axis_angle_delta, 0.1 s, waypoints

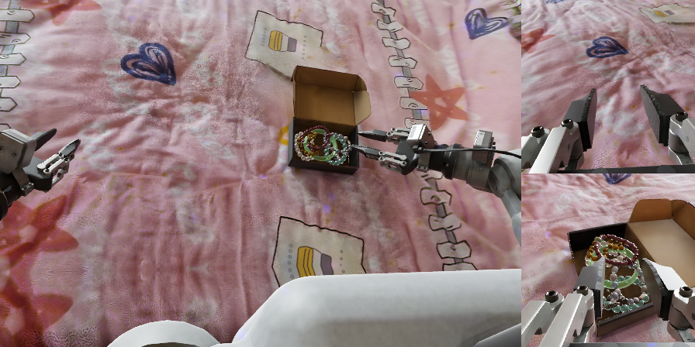R 467 -180 129, 49 75 -45, 86 -49 13, 35. L 420 373 192, 80 -39 -45, -44 -90 0, 38. Camera 14 207 873, 44 -20 -87, -8 -98 18

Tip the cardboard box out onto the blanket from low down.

right position: -1.3 0.4 -1.7; rotation: -0.31 0.11 0.94 12.8; gripper: 2.6
left position: -2.3 4.1 -0.3; rotation: 0.46 0.72 -0.52 2.3; gripper: 2.4
